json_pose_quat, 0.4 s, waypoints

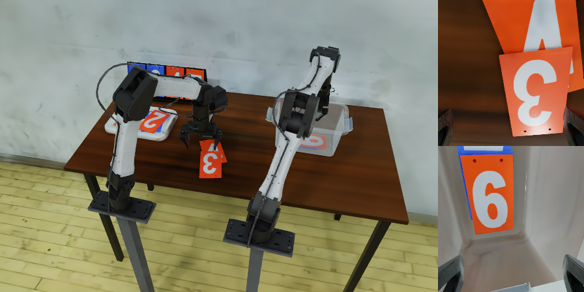R 485 -346 162, 21 -4 -98, 98 3 21, 86. L 286 41 67, -3 2 -100, 16 -99 -2, 97. Camera -619 -273 943, 71 19 -68, 26 -97 0
{"right": {"position": [0.485, -0.346, 0.162], "rotation": [0.091, 0.693, 0.713, 0.059], "gripper": 0.086}, "left": {"position": [0.286, 0.041, 0.067], "rotation": [0.009, -0.997, -0.079, 0.014], "gripper": 0.097}}

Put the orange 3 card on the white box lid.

{"right": {"position": [0.482, -0.345, 0.188], "rotation": [0.116, 0.690, 0.711, 0.071]}, "left": {"position": [0.270, 0.016, 0.065], "rotation": [0.009, -0.993, -0.120, 0.009]}}
